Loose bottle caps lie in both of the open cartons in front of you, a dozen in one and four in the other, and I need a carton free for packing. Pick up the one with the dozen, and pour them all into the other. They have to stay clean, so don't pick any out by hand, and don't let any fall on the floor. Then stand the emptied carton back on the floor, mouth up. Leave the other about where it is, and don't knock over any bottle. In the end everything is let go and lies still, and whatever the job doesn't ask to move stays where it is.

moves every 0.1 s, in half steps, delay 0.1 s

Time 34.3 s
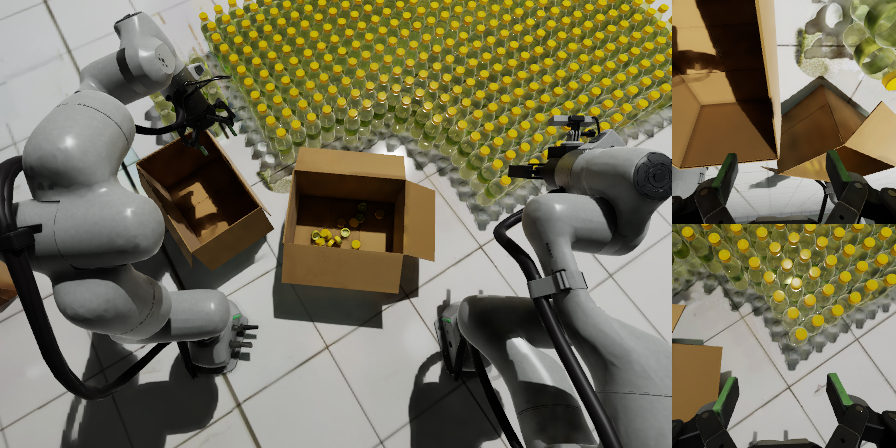C574 R618694340502589546600498501090e601649191 L422722368533587462581495559091e408626280

L494494502
L497496503
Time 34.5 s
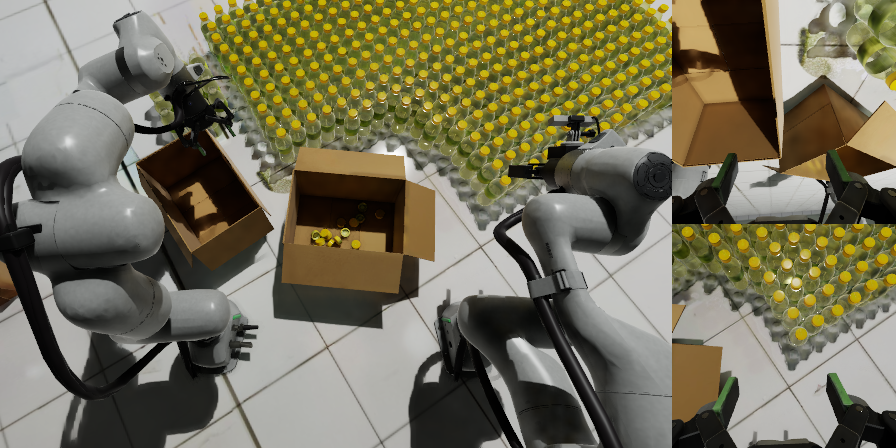C574 R618694340502589546600498501090e601649191 L422721368532587462581495559091e408626280

hold
hold
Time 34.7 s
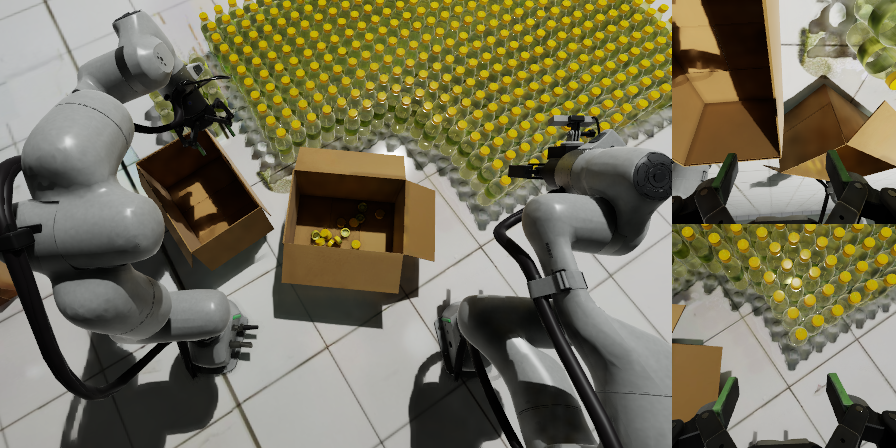C574 R618694340502589546600498501090e601649191 L421721368532587462581496559091e408626280

hold
hold
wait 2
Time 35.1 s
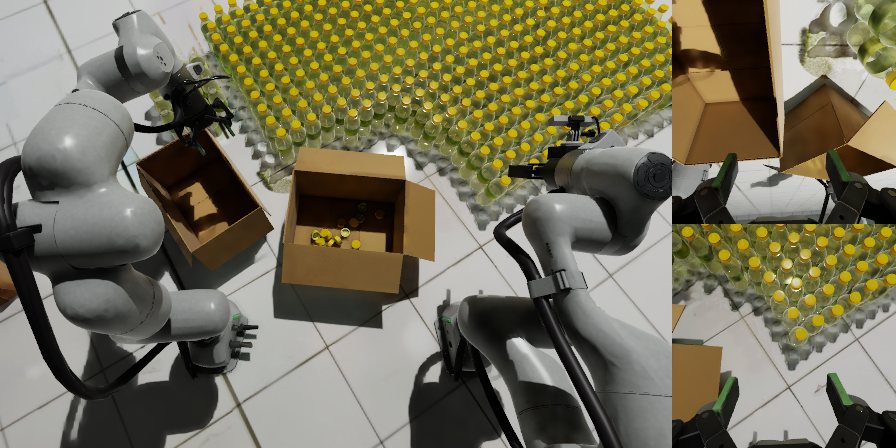C574 R618694340502589546600498501090e601649191 L421721368532587462581496559091e408627280

hold
hold
